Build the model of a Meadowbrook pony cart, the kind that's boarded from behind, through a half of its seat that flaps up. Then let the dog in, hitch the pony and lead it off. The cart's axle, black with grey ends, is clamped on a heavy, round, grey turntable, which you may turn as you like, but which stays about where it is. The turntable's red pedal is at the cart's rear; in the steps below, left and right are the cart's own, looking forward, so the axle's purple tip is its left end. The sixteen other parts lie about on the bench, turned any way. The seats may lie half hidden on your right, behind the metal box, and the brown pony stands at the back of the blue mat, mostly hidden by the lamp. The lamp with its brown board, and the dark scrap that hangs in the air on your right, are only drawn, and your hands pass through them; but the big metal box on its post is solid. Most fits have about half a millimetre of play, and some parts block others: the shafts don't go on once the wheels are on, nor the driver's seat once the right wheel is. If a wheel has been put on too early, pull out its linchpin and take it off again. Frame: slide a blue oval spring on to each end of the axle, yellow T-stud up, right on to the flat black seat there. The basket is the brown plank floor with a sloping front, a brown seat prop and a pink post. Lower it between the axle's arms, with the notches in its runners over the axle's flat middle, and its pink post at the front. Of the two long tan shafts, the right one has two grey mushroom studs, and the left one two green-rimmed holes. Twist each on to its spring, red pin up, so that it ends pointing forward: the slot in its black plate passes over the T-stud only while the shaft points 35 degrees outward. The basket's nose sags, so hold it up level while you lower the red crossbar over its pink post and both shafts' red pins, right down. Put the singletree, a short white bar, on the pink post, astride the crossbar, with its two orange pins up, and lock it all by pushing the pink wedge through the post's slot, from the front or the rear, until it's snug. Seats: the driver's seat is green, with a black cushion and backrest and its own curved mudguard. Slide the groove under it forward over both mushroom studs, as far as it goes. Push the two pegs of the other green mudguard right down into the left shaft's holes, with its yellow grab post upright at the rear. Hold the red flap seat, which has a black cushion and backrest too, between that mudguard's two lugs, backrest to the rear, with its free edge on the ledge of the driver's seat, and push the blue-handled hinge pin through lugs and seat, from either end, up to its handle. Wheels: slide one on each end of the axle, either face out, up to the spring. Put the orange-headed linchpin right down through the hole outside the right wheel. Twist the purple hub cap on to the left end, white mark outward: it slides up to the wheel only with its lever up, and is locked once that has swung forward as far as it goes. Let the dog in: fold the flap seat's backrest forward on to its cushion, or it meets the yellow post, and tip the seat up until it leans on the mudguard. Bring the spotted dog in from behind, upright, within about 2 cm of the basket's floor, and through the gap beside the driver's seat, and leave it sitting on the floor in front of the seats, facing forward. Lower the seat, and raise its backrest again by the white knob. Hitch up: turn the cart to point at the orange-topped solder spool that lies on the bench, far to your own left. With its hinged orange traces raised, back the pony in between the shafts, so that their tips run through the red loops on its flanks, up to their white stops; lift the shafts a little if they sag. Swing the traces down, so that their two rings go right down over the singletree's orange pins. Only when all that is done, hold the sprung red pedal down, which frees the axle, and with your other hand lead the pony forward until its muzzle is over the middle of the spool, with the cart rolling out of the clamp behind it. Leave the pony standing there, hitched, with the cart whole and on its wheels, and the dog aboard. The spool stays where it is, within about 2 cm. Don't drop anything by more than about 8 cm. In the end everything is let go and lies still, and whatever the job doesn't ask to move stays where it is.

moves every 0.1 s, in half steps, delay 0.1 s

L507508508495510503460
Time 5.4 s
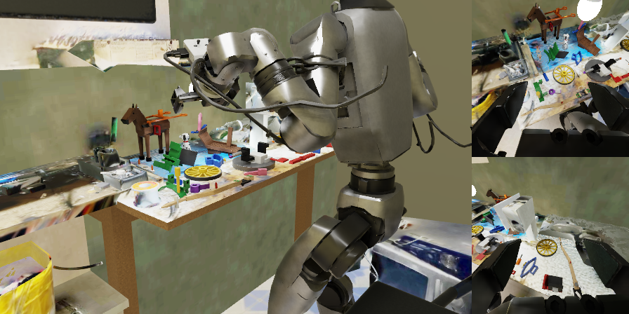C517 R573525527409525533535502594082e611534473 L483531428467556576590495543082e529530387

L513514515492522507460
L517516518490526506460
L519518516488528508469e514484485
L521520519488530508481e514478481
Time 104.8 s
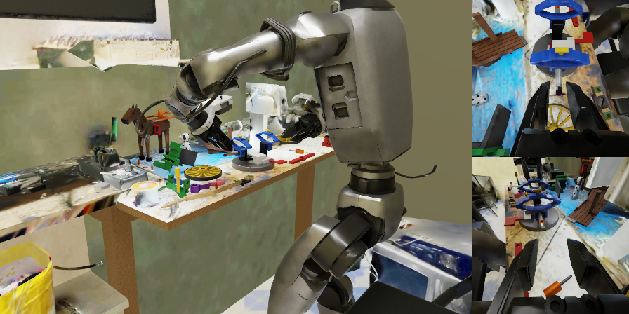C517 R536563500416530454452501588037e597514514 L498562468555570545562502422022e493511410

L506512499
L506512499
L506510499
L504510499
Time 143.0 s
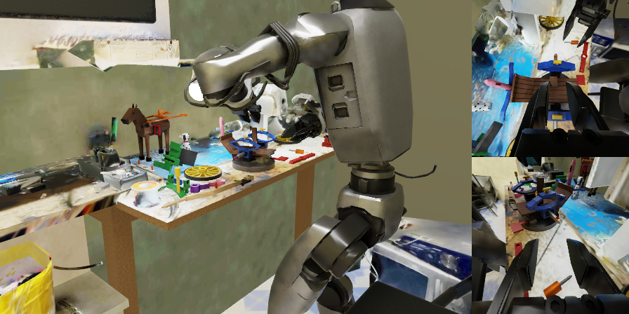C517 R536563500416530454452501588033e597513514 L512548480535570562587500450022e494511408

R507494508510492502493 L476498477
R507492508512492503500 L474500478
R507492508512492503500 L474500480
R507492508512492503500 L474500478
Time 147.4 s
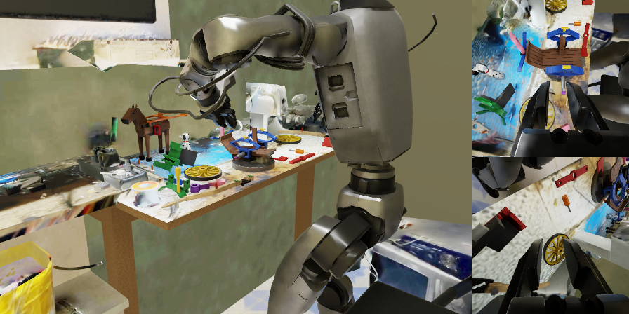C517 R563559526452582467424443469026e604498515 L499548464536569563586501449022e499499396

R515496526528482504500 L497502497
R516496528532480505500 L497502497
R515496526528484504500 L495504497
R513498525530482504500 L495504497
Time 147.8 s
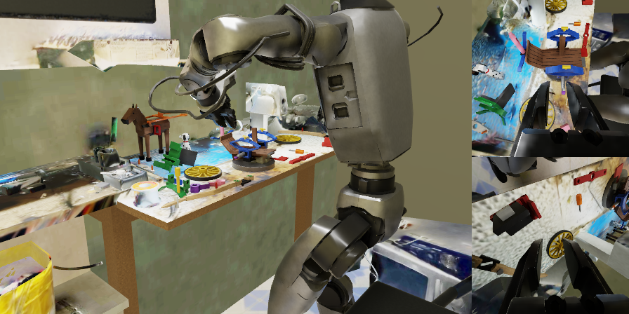C517 R567559530455586476430449450026e606494514 L499548464536569563586501449022e499499396

R514498528532480505500 L495504497
R513496525528484504500 L497502497
R511494527527482506500 L497502497
R514496530531480507500 L495504497
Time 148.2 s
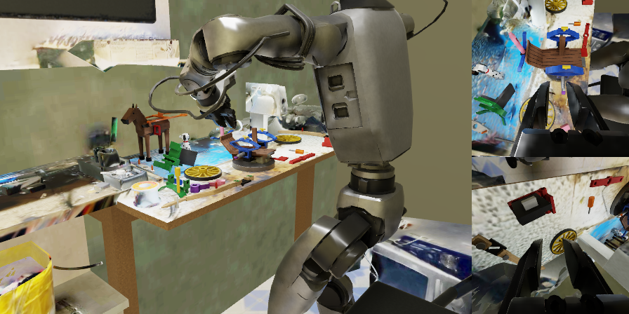C517 R569559532455588483437455437026e608491513 L499548464536569563586501449022e499499396

R514496528528482504500 L495504497
R513500525528482504500 L495504497
R515502526530482504500 L497502497
R517502524528484502500 L495504497
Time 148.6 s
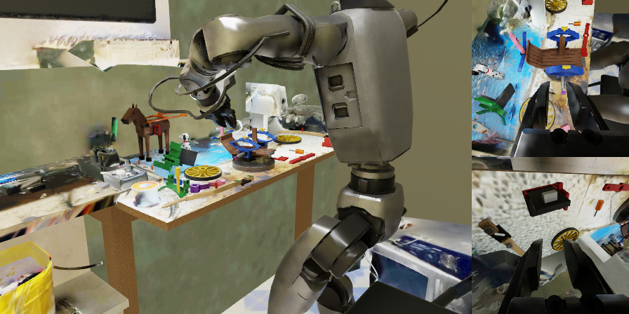C517 R573560536454589492445465424026e609489512 L499548464536569563586501449022e499499396

R513500523526484504500 L495504497
R511504523524484503500 L495504497
R516506522524484501500 L495502497
R514504519522486501500 L495502497
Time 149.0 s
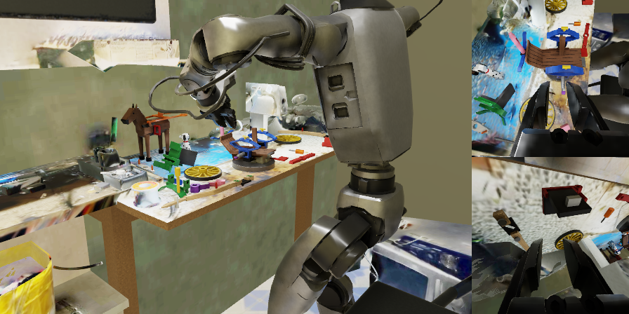C517 R574561538453588499452473416026e610488511 L499548464536569563586501449022e499499396

R514504519520490500500 L495504497
R512504519518490500500 L495504497
R513506517518490500500 L497502497
R515506517516492499500 L497502497
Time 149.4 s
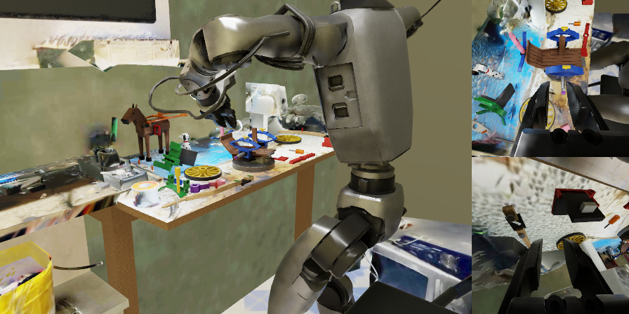C517 R576562540451587505459482410026e610488510 L499548464536569563586501449022e499499396

R513506515515492499500 L497502497
R511506515515494499500 L495504497
R512506513513496499500 L493504496
R512504511511496498500 L495504497
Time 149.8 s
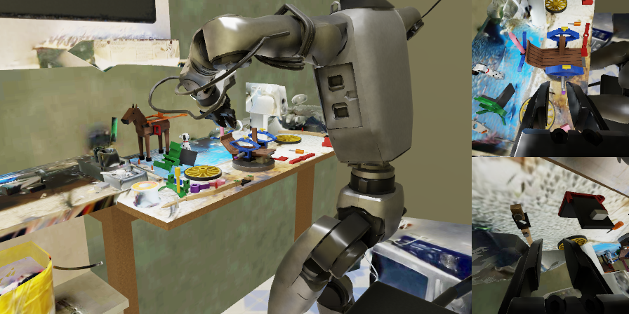C517 R577563541451587508463487408026e610489510 L498548464536569563586501449022e499499396

R510504510510496500500 L497502497
R512504511510496500500
R512506511511496498500
R512504513511496498500 L498502498
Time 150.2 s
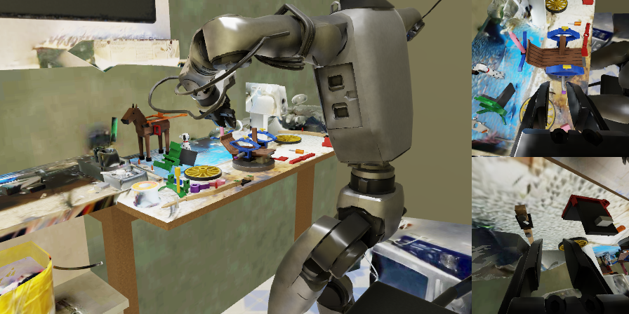C517 R578564542449586511466491407026e611490510 L498548464536569563586501450022e499499396

R512506511509496498500 L497502497
R512506511509496498500 L498502498
R512506511511494498500
R512504511511494498500
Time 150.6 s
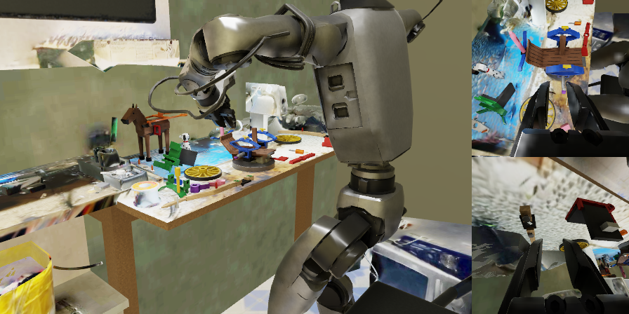C517 R578564543449585513468495405026e611491510 L498548464536569563586500450022e499499396

R514504511511496498500
R514504511509496498500
R510504508507498497500
R509502506
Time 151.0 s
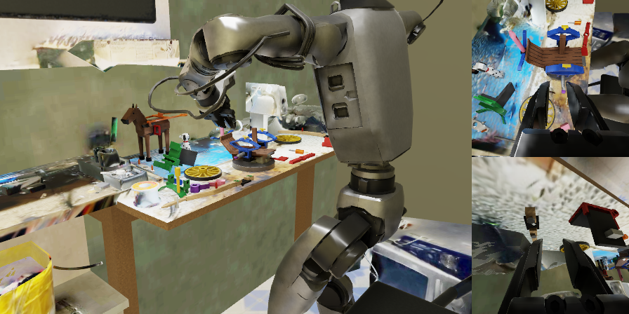C517 R579565544448584515471499404026e612492510 L498548464536569562586500450022e499499396

R507500506
R507500504
R507500504
R507500506
R507500506
R507500506
R507500506
R507500506
R507500506
R507500506
R505500503
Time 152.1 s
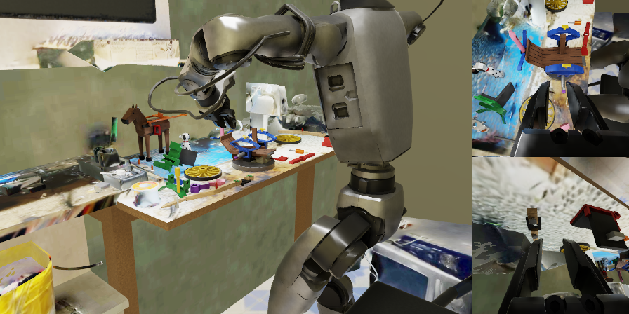C517 R580565544449585515471500404026e612492510 L498548464536569562586500450022e499499396

hold
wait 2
R496500509
R488498516500504500500
R485500521
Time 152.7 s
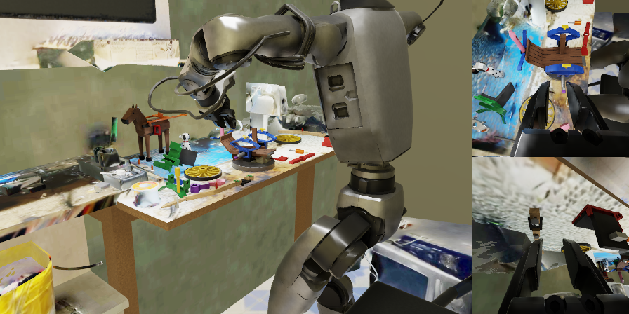C517 R579565546449584517470501405026e611492510 L498548464536569562586500450022e499499396

R486500517
R486500517498504500500
R488500516
R489500514500504500500
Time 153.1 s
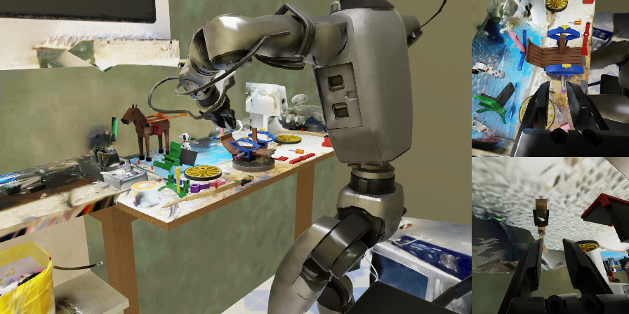C517 R576565549450585517468500405026e610494511 L498548464536569562586500450022e499499396

R491500512
R489498512500504500500
R489498512e486498509
R489498512e486496509
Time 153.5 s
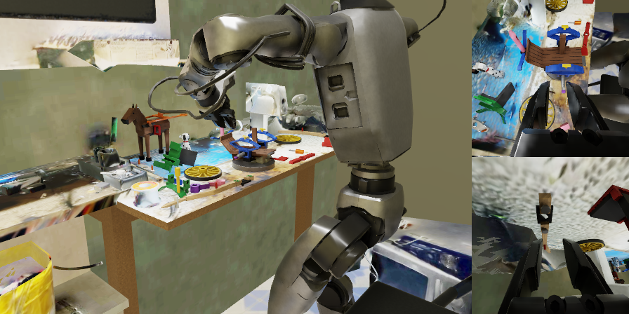C517 R574565551450585518468501405026e609495512 L498548464536569562586500450022e499499396

R498502508
R505504507498506498500
R494500507
R490500508
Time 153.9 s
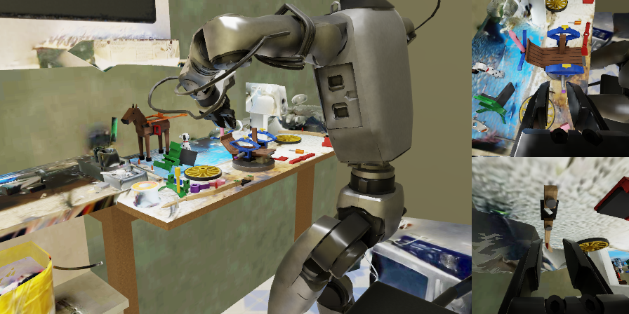C517 R574565552451585518467501406026e608495513 L498548464536569562586500450022e499499396

R490500510500504502500
R490498510
R490498510500504502500
R489496512
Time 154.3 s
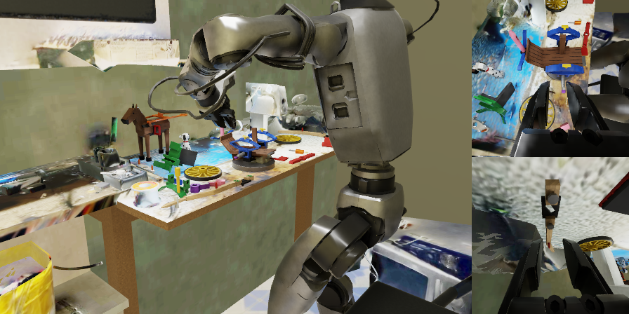C517 R573566553451585519465501406026e607496513 L498548464536569562586500450022e499499396

R490496510
R492496509e488494508
R493498503e490494506
R500500500
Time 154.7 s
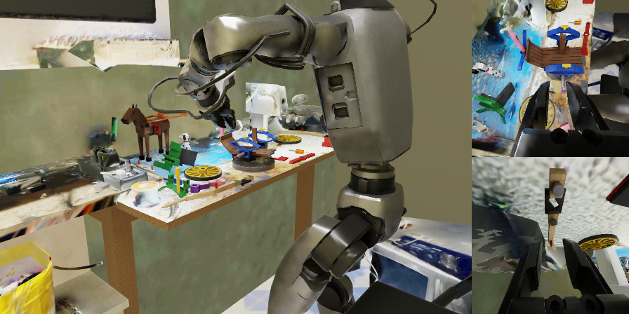C517 R571565555450585520465501406026e606496514 L498548464536569562586500450022e499499396

R508502500
R502496502
R499494504
R499494504
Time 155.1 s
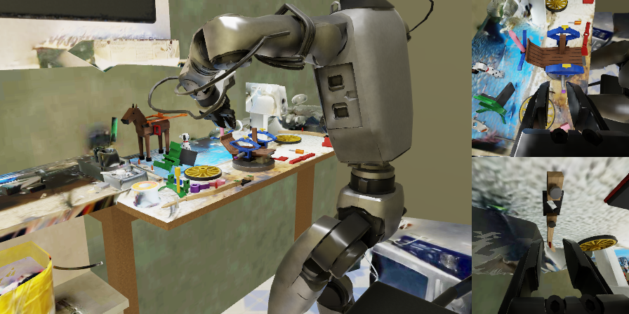C517 R572566554451585519464501407026e605496514 L498548464536569562586500450022e499499396

R497496503
R497496503
R497496503
R497496503
R497496503
R497496503
R497496503
R498496502
R496496501
R496496501
R498496502
R498496502
R493504503
R491510504
R489514504
R491514502
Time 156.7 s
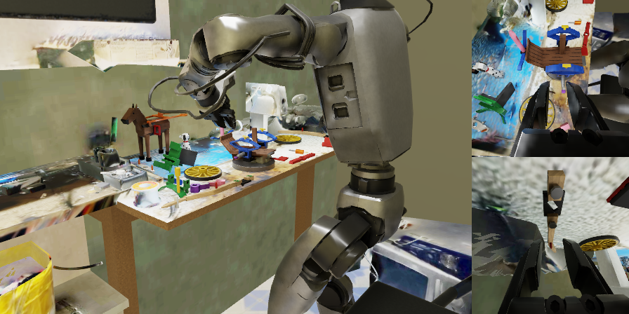C517 R570567554450585519464500407026e605498515 L498548464536569562586500450022e499499396

R493512505
R493510505
R493508505
R493506503
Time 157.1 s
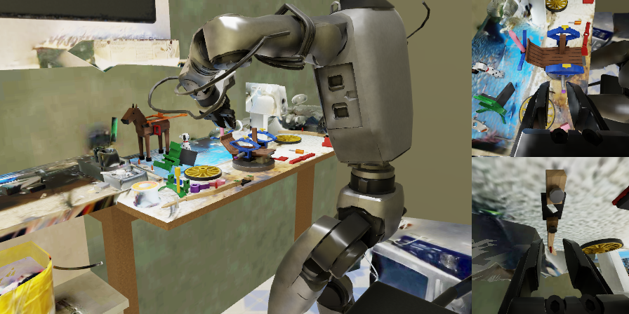C517 R570569555451585519464500407026e603499515 L498548464536569562586500450022e499499396

R493508503e486502507
R493508505e484502509
R496512501
R502516498
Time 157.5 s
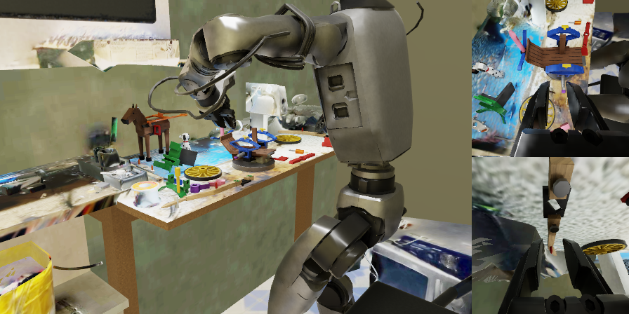C517 R569570555450585519465501406026e602500516 L498548464536569562586500450022e499499396

R496510501
R493508505
R493508505
R491508504
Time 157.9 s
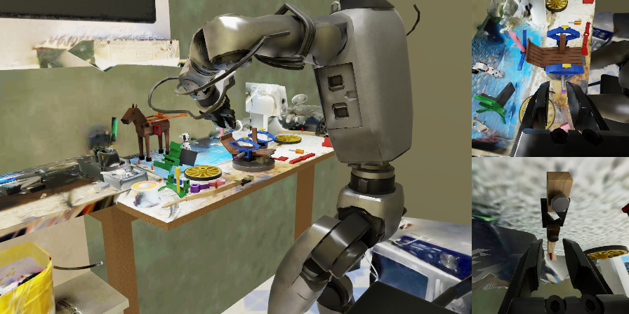C517 R569573555451585519464501407026e601502516 L498548464536569562586500450022e499499396

R493506505
R493504503
R496500501
R494498499
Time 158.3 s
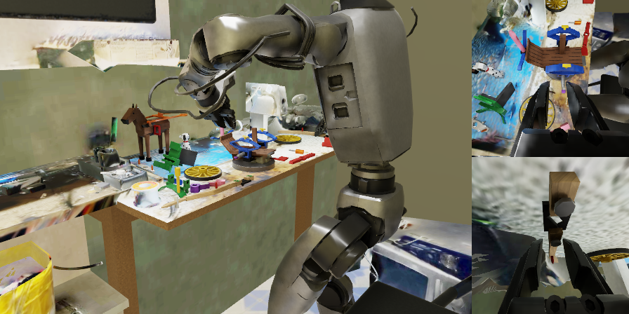C517 R568574556451585520464501407026e600503516 L498548464536569562586500450022e499499396

R494498499
R496498501
R496498501
R498498502
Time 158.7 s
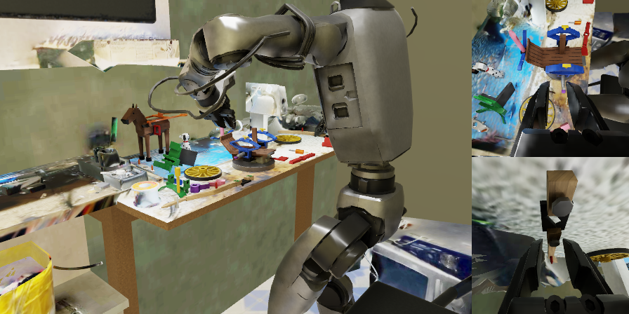C517 R568574556451585520464501407026e600503516 L498548464536569562586500450022e499499396

R496498501
R496498501
R496498501
R496498499
R496498501
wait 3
R496500499500500502473
R498500500500500502473
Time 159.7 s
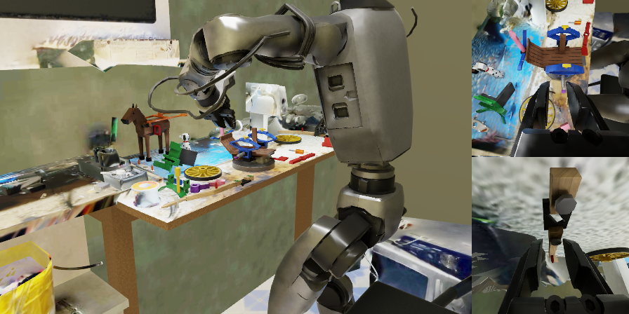C517 R568574556451585520464501407014e600503516 L498548464536569562586500450022e499499396

R498500500500500502486
R500500500500500500488
R500500498498500500488
R500500498498500500488
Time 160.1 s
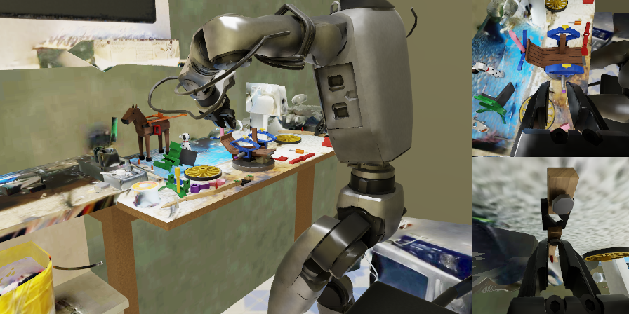C517 R568574556450585520464501407012e600503516 L498548464536569562586500450022e499499396

hold
hold
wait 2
R500488500
R498476500
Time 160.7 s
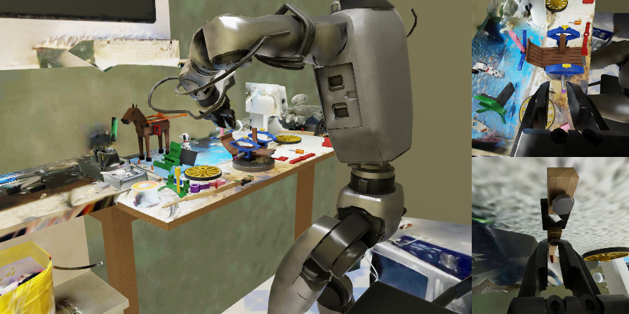C517 R568573556451585519464500407012e600502516 L498548464536569562586500450022e499499396

R495468497
R495466495498500502490
R495474495
R489476494494502501490
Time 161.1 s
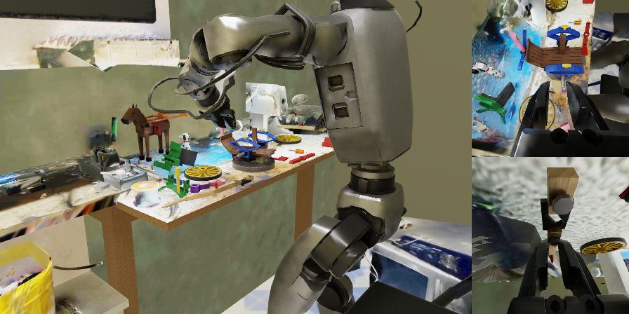C517 R568569555451585519465500406012e601499516 L498548464536569562586500450022e499499396

R482476490491502502490
R480472488489504502490
R481472486489504502490
R479472485489502502490
